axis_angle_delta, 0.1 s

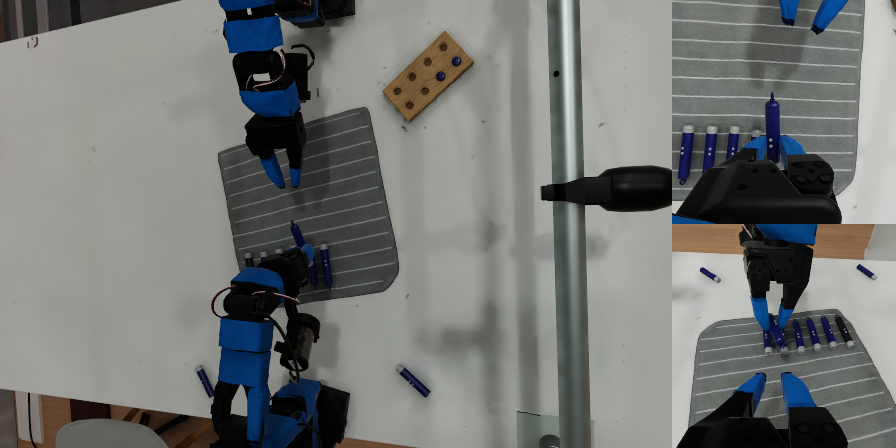R 12 -40 117, 1 84 -54, 100 3 7, 14. L -10 56 79, 0 -29 -96, -96 -27 8, 12. Camera -263 -25 665, 34 7 -94, -94 -1 -34

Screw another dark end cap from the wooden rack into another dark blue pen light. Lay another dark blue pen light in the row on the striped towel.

right position: -0.8 -0.1 0.0; rotation: -0.04 -0.83 0.55 16.1; gripper: 1.4
left position: -0.2 1.0 -0.8; rotation: 0.70 0.18 0.69 7.2; gripper: 0.0
